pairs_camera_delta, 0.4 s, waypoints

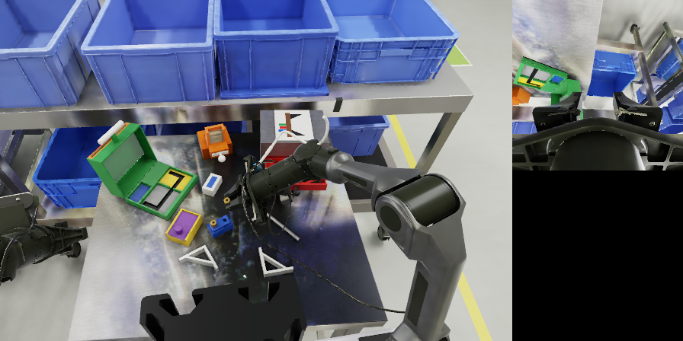R -57 70 787, -78 42 47, -16 -86 49, 13. L -390 127 653, -18 3 98, -97 19 -18, 43. Camera 739, 0 -66 -76

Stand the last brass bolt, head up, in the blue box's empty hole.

R: position x=-11 y=+23 z=+17 rotation rx=-11.5 ry=+1.5 rz=+7.7 grip=-13 | L: grip=+1
